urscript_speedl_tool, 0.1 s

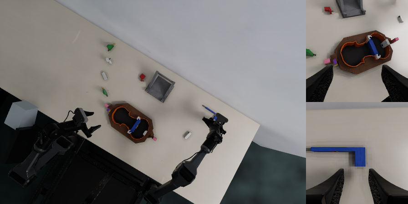R 391 1272 -17, 27 88 38, 83 0 -56, 39. L -322 1051 -11, 64 74 21, 54 -24 -81, 80. Camera 1314, -1 100 8, 100 1 0

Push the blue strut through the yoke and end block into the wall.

speedl(in_tool([-0.003, 0.015, 0.019, 0.00, 0.00, 0.00]), a=5) # right
rq_move(155) # right
speedl(in_tool([-0.021, -0.003, 0.020, 0.00, 0.00, 0.00]), a=5) # left
rq_move(50) # left
